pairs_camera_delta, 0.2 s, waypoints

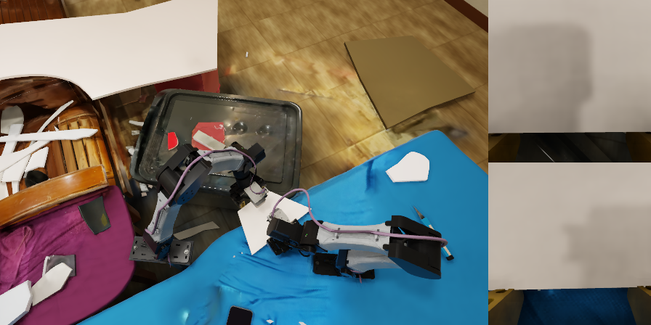R 134 260 965, -21 20 96, 81 -52 28, 74. L 28 136 1042, 26 71 65, -78 55 -30, 75. Camera 1029, 1 -46 -89

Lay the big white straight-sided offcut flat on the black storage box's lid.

R: position x=-5 y=-7 z=+0 rotation rx=+0.8 ry=-0.6 rz=+0.3 grip=+1 | L: position x=+1 y=+2 z=-5 rotation rx=-0.3 ry=+1.2 rz=+0.0 grip=-1
